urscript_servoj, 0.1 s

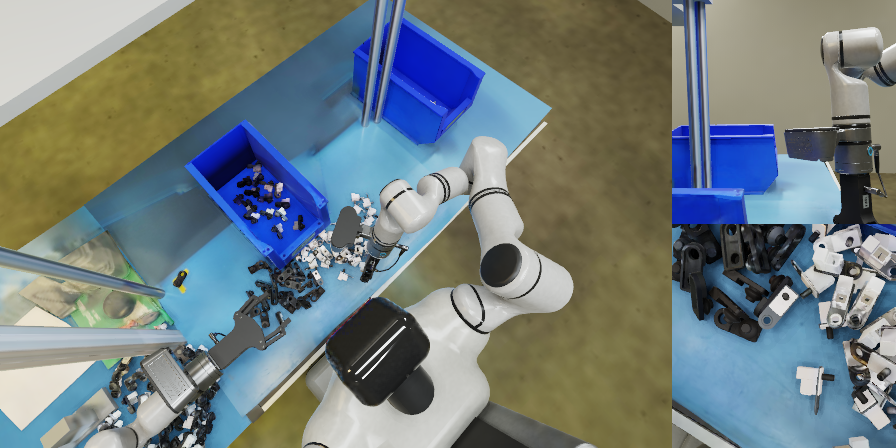R joints 38 82 -113 -129 -103 -100 230, 185 -141 73, -5 19 -98, 47 -86 -19, 41. L joints -8 -74 103 90 36 77 -85, 240 86 241, 0 -99 -14, -100 0 0, 62. Camera 122 27 907, 24 -22 -95, -68 -73 0
servoj([0.6618, 1.4298, -1.9750, -2.2469, -1.7912, -1.7532, 4.0104]) # right
rq_move(86) # right
servoj([-0.1438, -1.2891, 1.8060, 1.5680, 0.6198, 1.3449, -1.4905]) # left
rq_move(2) # left

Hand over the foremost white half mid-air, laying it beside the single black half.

servoj([0.5953, 1.3802, -1.8201, -2.1849, -1.6327, -1.6926, 3.9131]) # right
rq_move(255) # right
rq_move(0) # left
